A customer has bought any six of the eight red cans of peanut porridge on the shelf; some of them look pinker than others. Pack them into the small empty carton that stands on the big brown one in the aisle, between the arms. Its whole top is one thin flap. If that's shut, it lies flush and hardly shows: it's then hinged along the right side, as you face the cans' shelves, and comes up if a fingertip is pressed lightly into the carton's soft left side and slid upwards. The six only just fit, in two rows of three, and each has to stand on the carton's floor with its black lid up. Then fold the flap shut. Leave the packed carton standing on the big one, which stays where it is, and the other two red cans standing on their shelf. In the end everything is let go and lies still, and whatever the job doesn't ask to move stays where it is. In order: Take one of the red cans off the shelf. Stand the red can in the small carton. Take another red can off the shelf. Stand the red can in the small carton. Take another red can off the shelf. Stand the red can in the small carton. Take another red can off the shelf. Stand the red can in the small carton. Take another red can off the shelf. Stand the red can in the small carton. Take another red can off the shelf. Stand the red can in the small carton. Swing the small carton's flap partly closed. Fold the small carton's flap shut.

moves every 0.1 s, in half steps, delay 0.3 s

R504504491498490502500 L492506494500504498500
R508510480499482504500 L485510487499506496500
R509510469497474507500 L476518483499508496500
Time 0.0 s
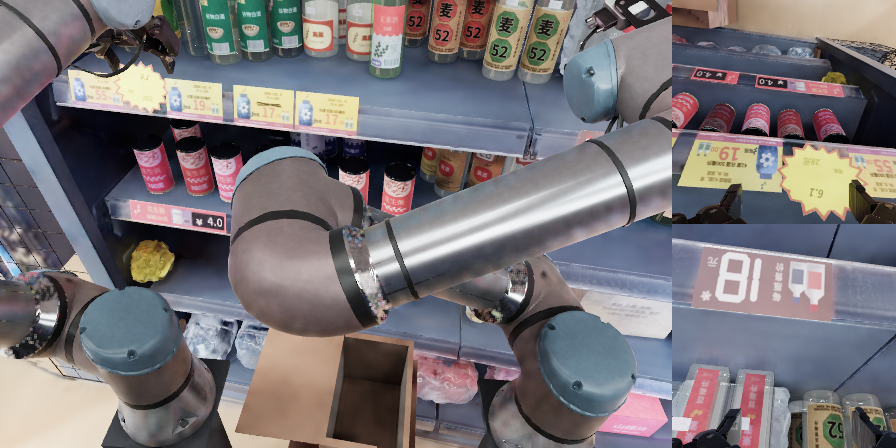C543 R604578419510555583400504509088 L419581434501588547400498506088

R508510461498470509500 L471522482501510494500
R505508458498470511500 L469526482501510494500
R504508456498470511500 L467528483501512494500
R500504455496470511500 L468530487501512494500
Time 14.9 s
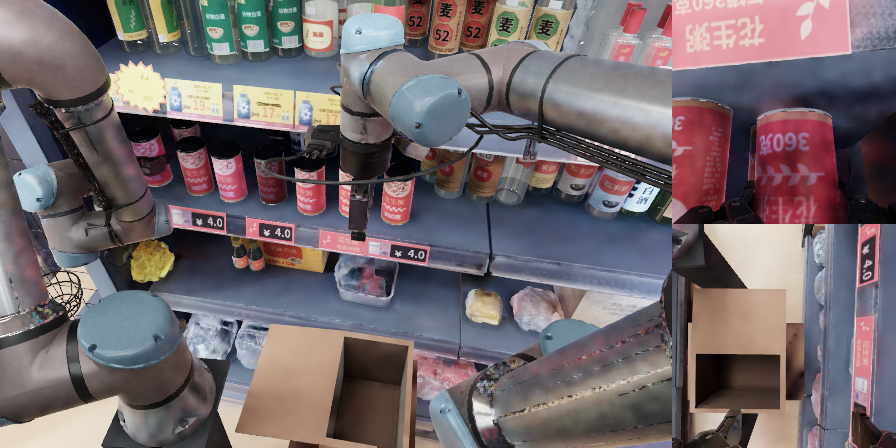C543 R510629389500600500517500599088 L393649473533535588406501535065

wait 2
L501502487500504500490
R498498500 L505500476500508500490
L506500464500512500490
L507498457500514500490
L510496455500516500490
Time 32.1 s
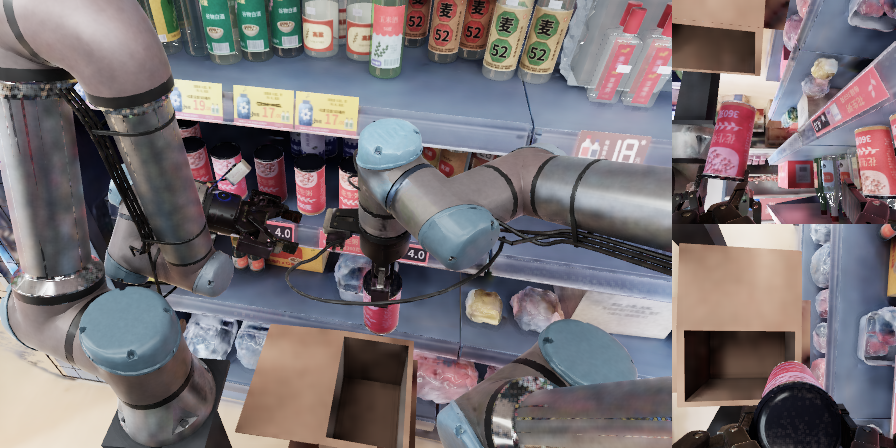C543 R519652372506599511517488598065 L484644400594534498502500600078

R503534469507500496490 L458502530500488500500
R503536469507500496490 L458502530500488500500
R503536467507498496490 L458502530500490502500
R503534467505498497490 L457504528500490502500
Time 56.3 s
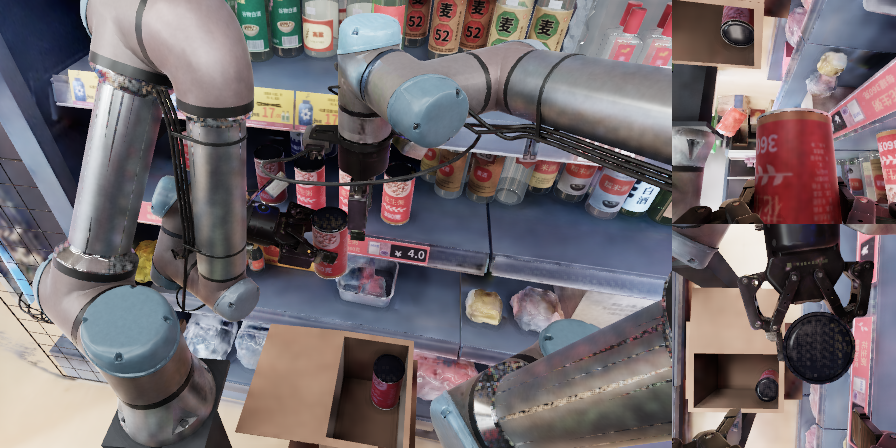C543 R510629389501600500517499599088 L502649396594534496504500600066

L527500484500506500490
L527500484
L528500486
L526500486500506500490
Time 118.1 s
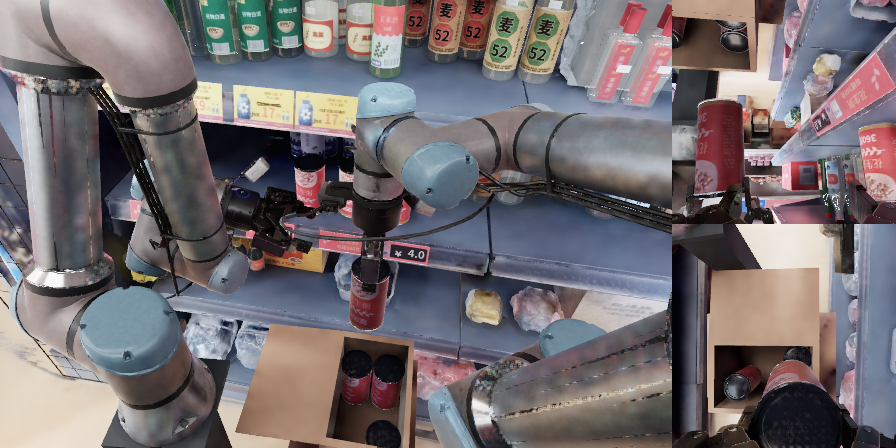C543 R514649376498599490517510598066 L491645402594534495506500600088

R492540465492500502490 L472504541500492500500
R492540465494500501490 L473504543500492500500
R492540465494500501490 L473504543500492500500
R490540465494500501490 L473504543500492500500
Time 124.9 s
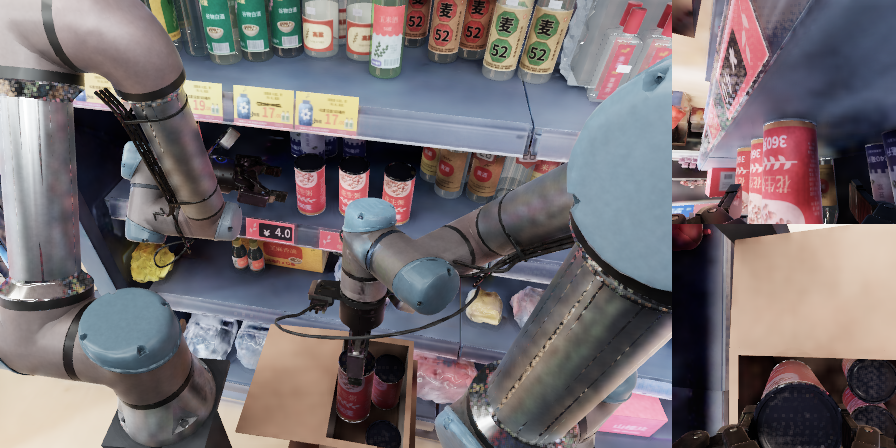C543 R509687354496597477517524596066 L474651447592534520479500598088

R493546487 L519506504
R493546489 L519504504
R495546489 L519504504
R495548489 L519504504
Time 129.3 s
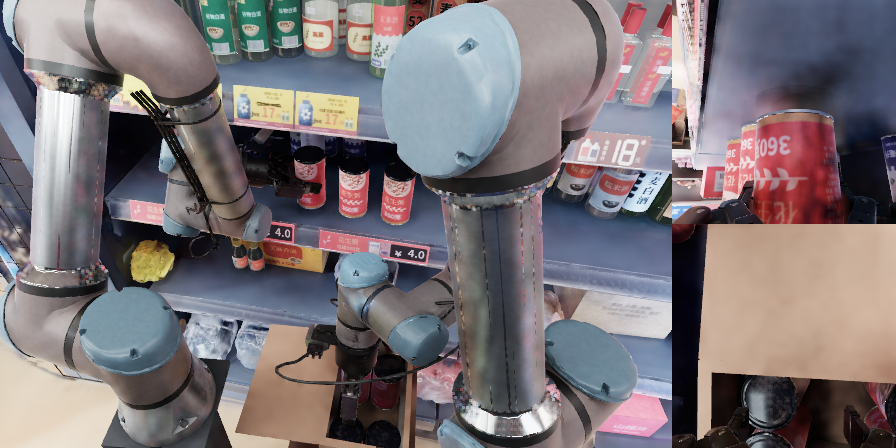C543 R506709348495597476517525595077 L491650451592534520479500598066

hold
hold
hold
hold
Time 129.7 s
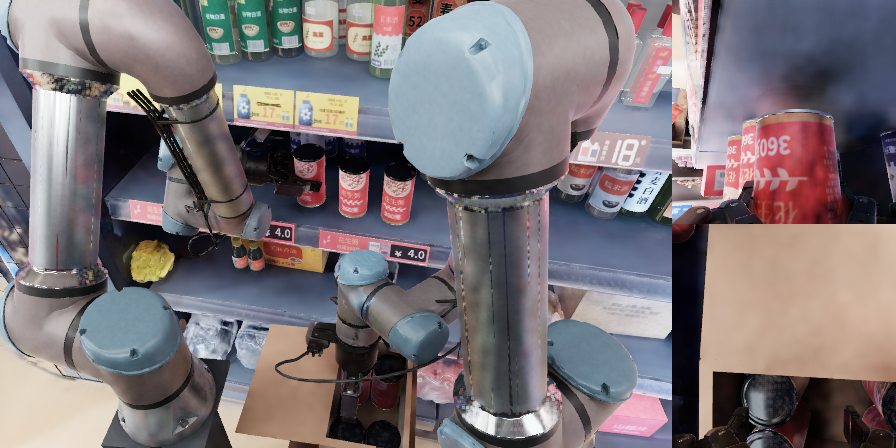C543 R506708349496597476517524596077 L490649450592534520479500598066

R500490502
R501478506
R502466510
R501460514
R502456516
R502456516502500500500
R502454518502500500510
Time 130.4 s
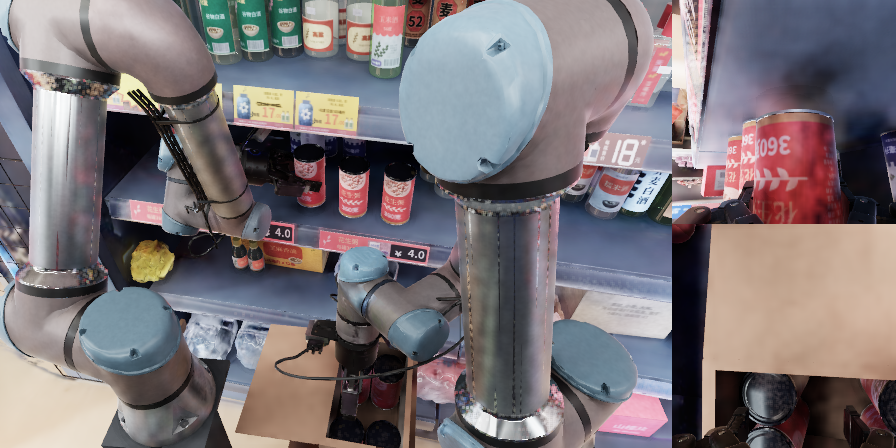C543 R506707349496597476517524596077 L490649450592534520479500598066

R502454518504500499510
R502454520504500499510
R503454522504500499510
R503456522
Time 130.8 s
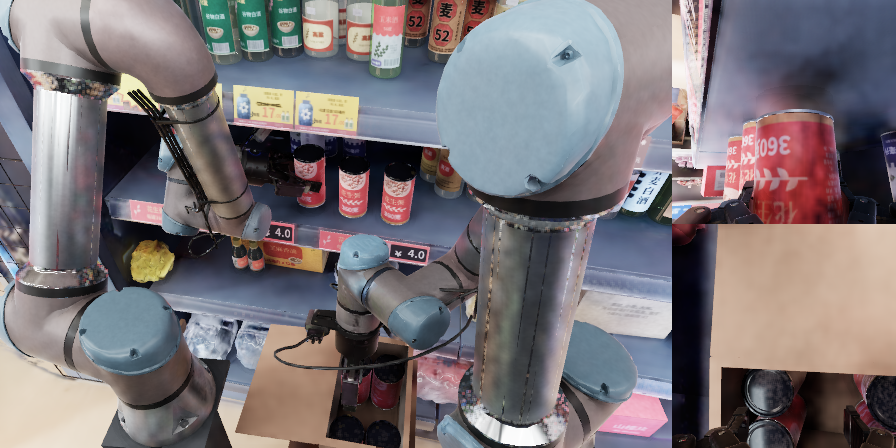C543 R507702351496597476517524596077 L490649450592534520479500598066

R503456522
R503456522504500499500
R503456522
R503456522
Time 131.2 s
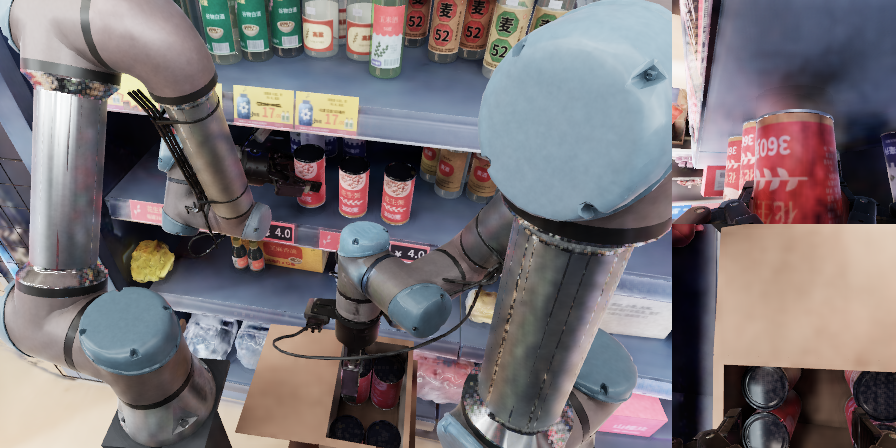C543 R507696354496598478517522596087 L490649450592534520479500598066

R503456522504500499500
R503456524
R503456524504500499500
R503456524
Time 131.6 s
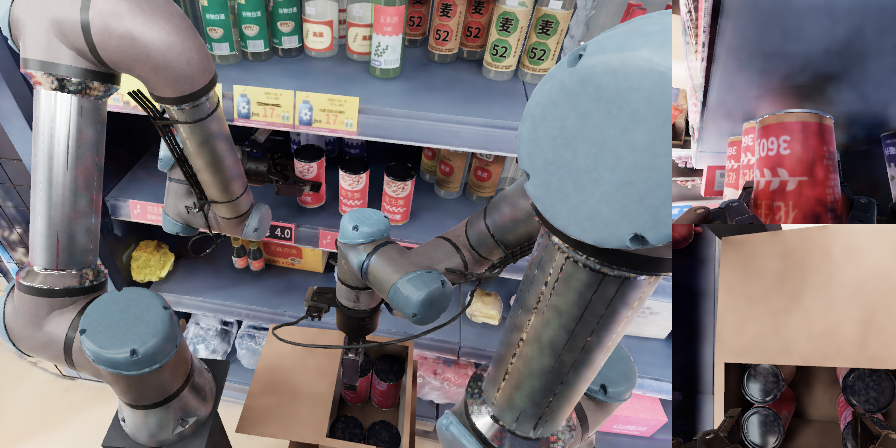C543 R507690356497598479517521596087 L490649450592534520479500598066

R503456524504500499500
R503456524 L502498491
R503456524504500501500 L502498483500502500490
R503456524 L504498472500504500490
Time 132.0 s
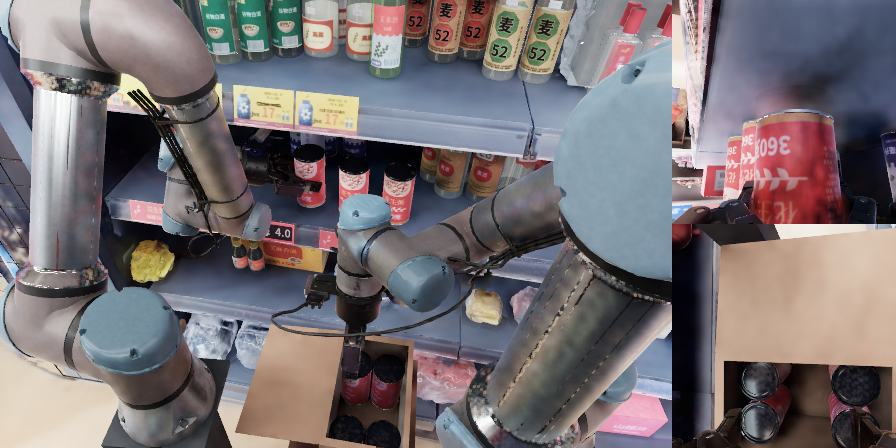C543 R507685359497598481517519597087 L490649450592534520479500598066

R503456524504500501500 L505498466
R503456524506500499500 L506498462500506500490
R503456524 L506498462500506500490
R503456524 L505498460500506500490
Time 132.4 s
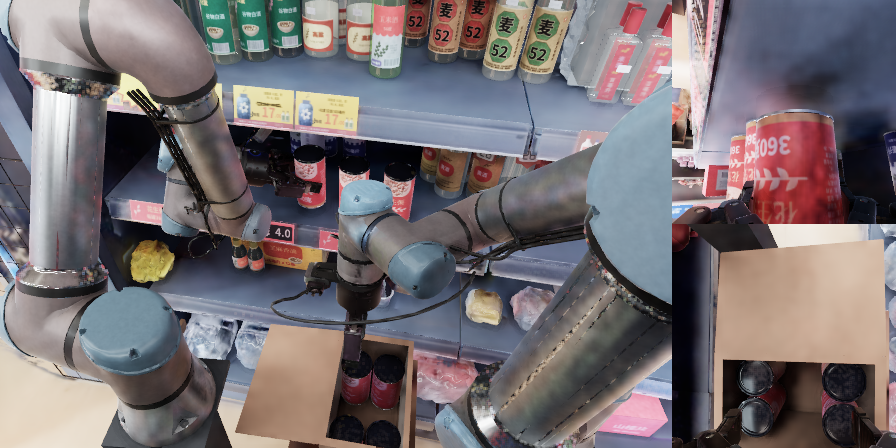C543 R508680362497598482517518597087 L491649449592534519479500598066

R501458524504500499500 L506498462500506500490
R501456524 L506498462500506500490
R501456524504500499500 L508500461500506500490
R503456524 L510500461500506500490
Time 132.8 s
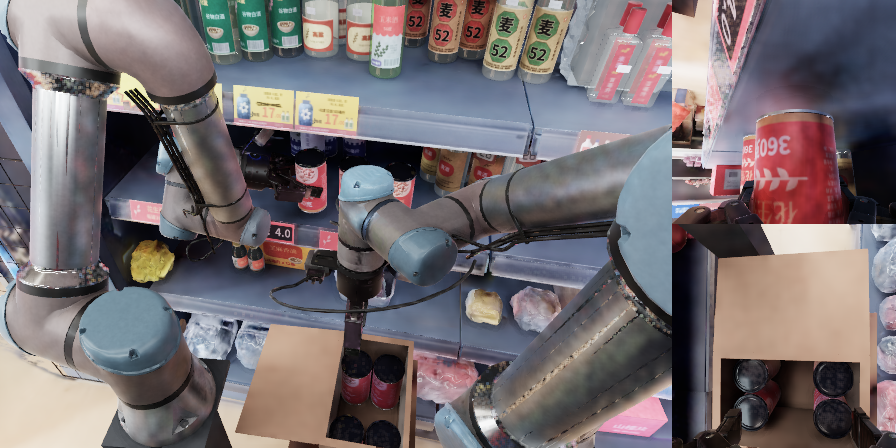C543 R508675364497599484517516597087 L491649444592534517482500598066

R503456524504500499500 L510500461500506500490
R503456524504500499500 L512500462500506500490
R503456524506500499500 L512500462500506500490
R503456524 L512500462500506500490
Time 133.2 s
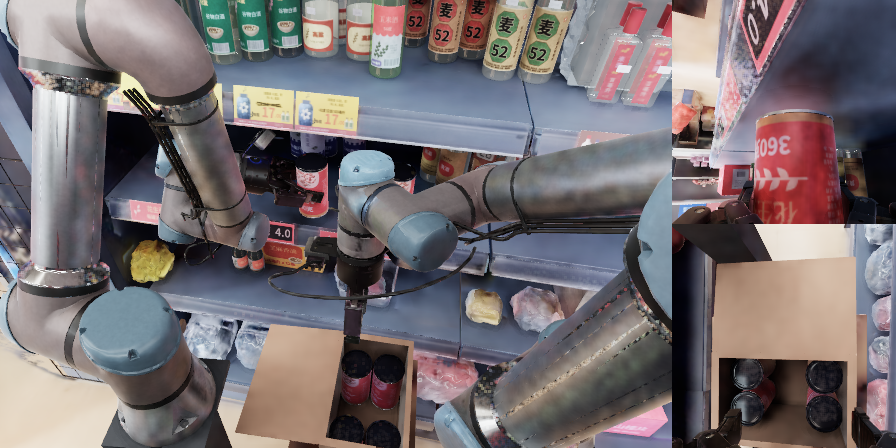C543 R508670367498599486517514598087 L492649440593534515484500599066

R503458524 L510500463500506502490
R503458524504500499500 L510500463500506502490
R503456524 L512502462500506500490
R503456524504500501500 L513502464500506500490
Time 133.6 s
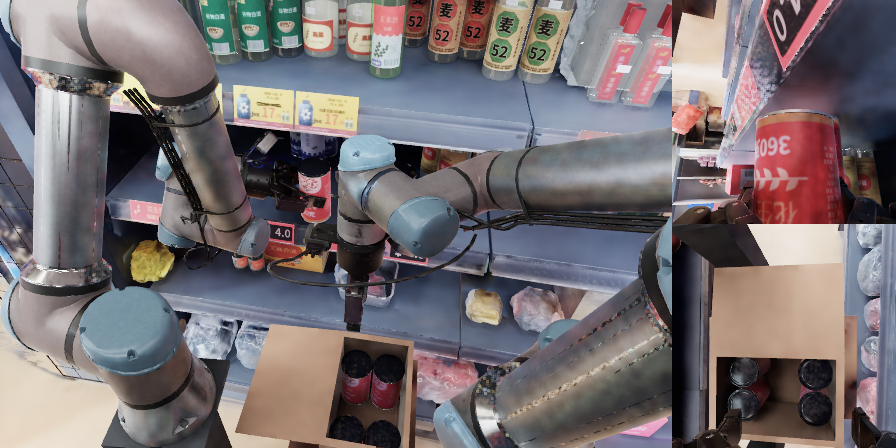C543 R508664370498599488517512598087 L494648435593534513487500599066

R503456524 L514502464500506500490
R503456524506500501500 L514502464
R503456524 L514502464500506500490
R503456524 L514502462
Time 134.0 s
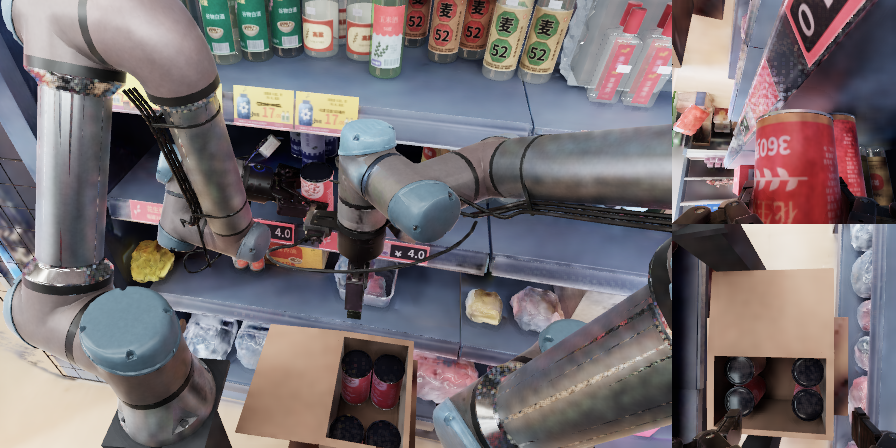C543 R509659373498599489517511598087 L495648431593534510489500599066

R503456524504500499500 L514502464500506500490
R503456524 L514502464500506500490
R503456524504500499500 L514502464500506500490
R501456524 L514502464500506500490
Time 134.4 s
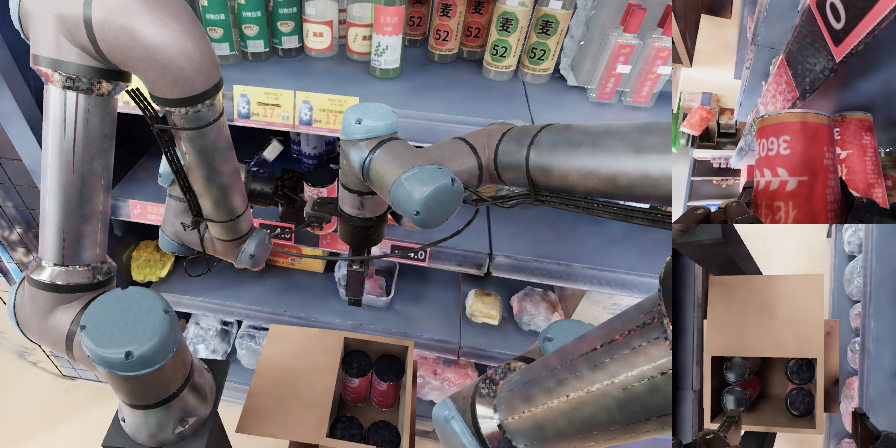C543 R509654375498600492517509598087 L497648427594534508491500600066

R501456524506500499500 L514502464500506500490
R502456526 L514502464
R504456526 L514502464498506500490
R504456526504500499500 L516502464498506500490
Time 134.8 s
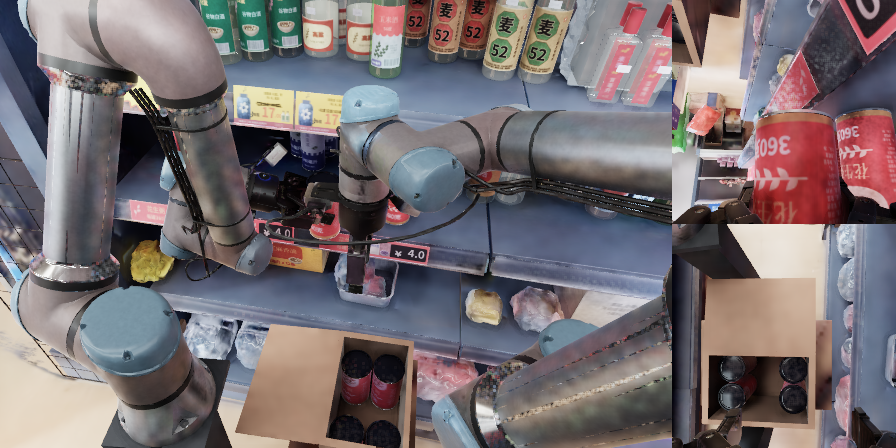C543 R509649378499600493517507598087 L499648423594534506494500600066

R503458524 L514504464498506500490
R503458524504500499500 L514502464
R503456524 L514502464500506500490
R503456524506500499500 L514504464
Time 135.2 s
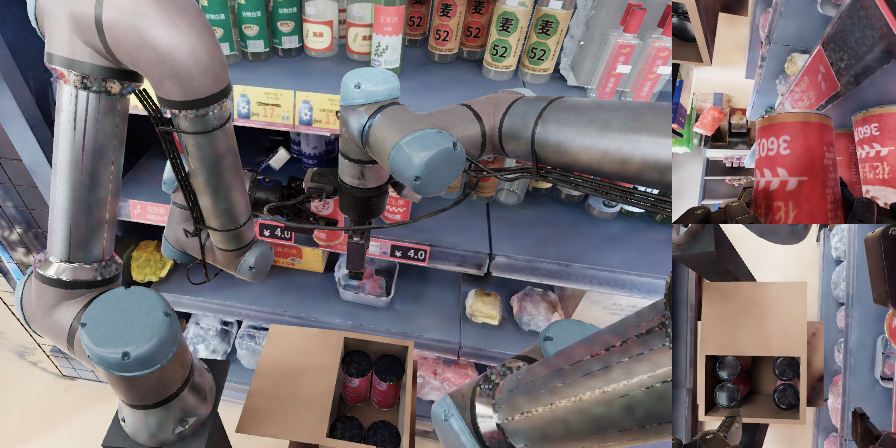C543 R509644381499600495517505598087 L501648418594534503496500600066

R503456524 L516504464500506502490
R503456524 L516504464500506502490
R503456524504500499500 L516504464500506502490
R503456524 L516502464500506500490
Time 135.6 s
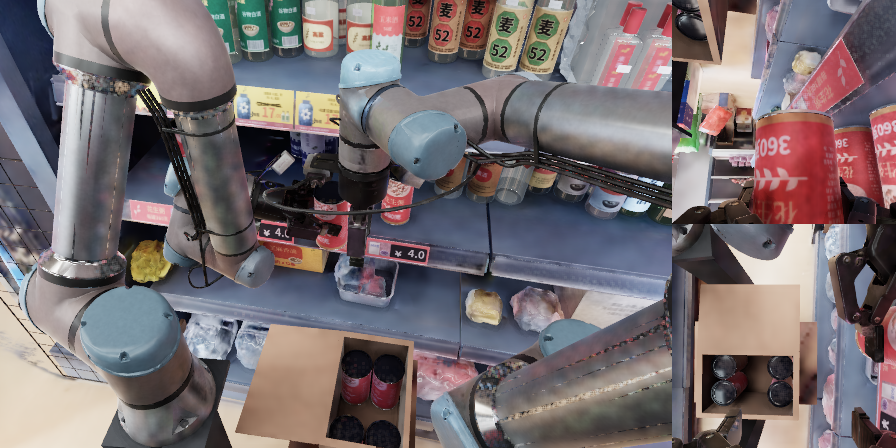C543 R509639384499600496517504599087 L502648415594534501498500600066

R503456524504500499500 L515502466
R502464520 L515502466500506500490
R504472516 L515504466
R502482510 L515504466498506500490
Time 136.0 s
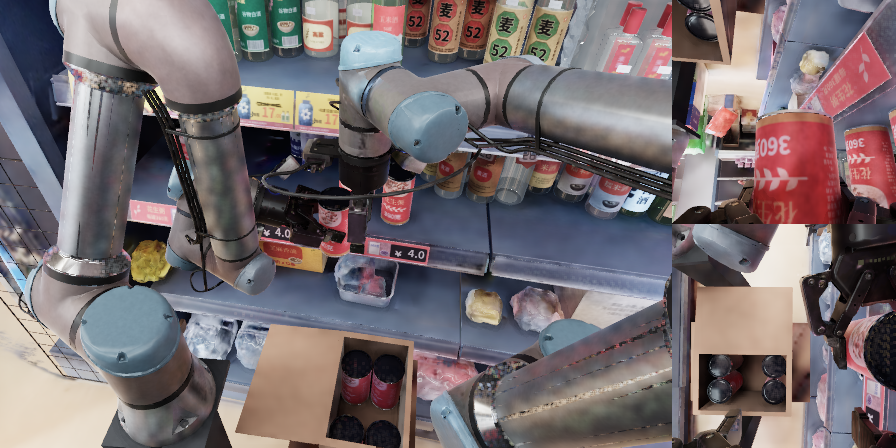C543 R510633387500600498517502599087 L505649410594534499501500600066

R501490506 L514504464498506500490
R501496504 L514504464498506500490
L514504464500506500490
L514504464
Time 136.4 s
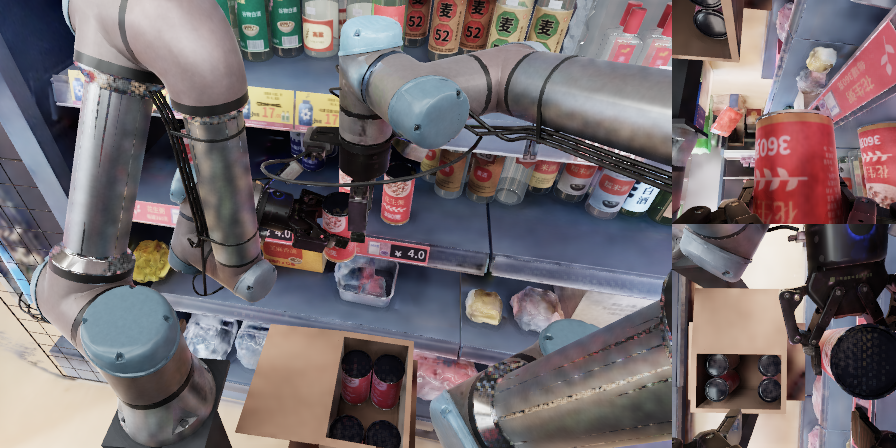C543 R510630389500600499517501599087 L507648406594534497504500600066

L514504464500506500490
L514504464
L514504464498506502490
L515502466498506502490
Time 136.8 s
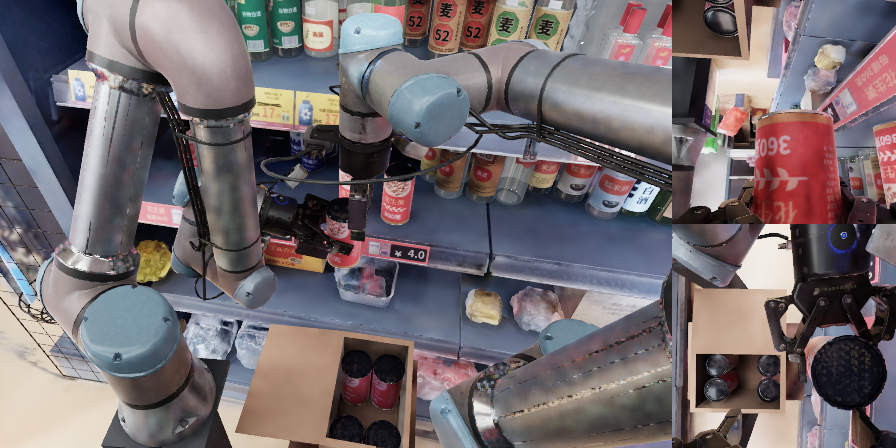C543 R510629389500600500517500599087 L509649401594534494506500600066

L515502468498506502490
L512502473
L511500475
L509502477500504500490
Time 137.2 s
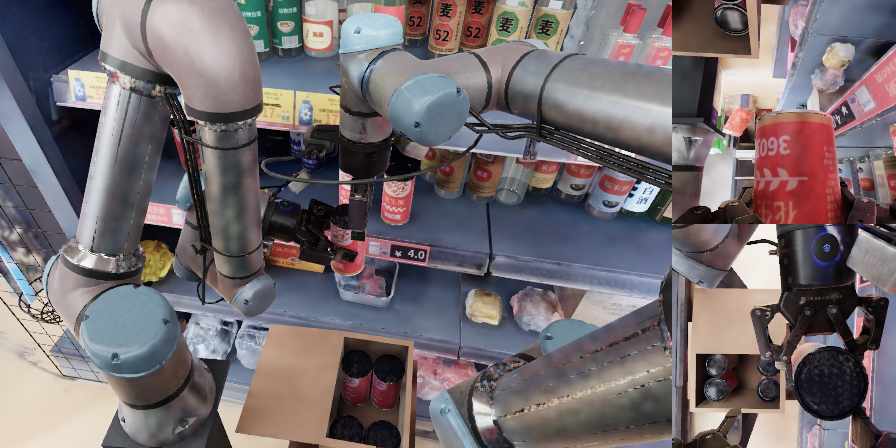C543 R510629389500600499517500599087 L510649397594534492509500600066

L509502477
L506504482
L507502484
L505502485
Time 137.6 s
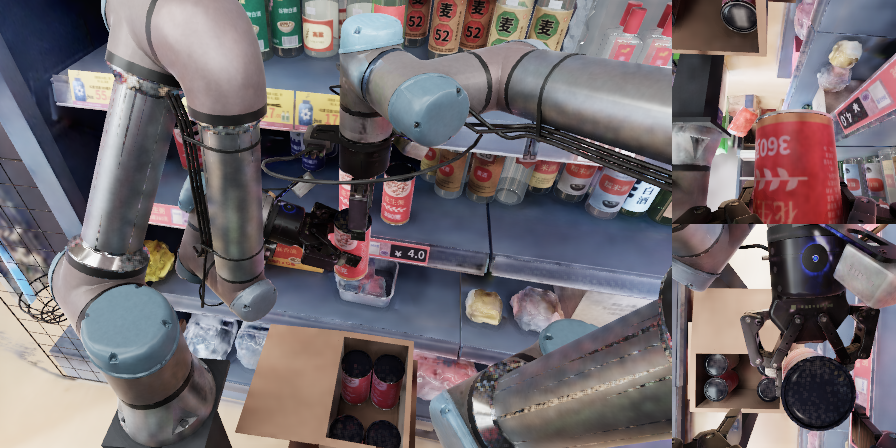C543 R510629389500600499517501599087 L512649394593535490510500599066

L505502485500502500490
L505502485
L505502487
L504500489
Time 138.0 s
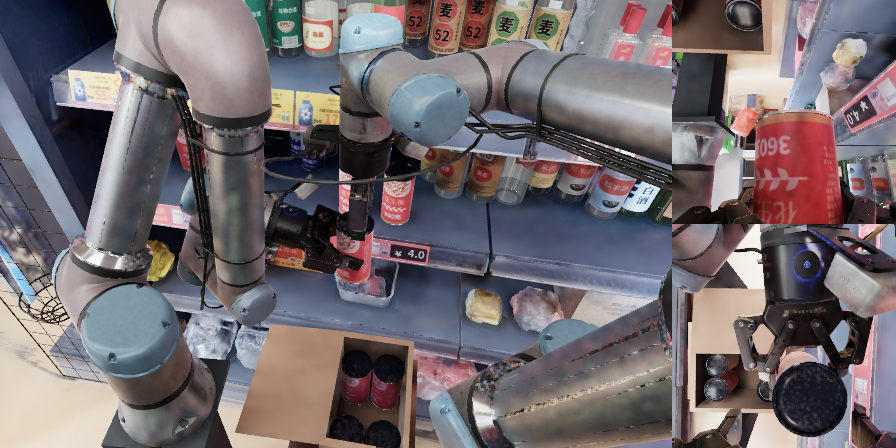C543 R510629389500600499517501599087 L513649392593534489511500599066

L504498491
L503496493500502500490
L503494493
L501492496
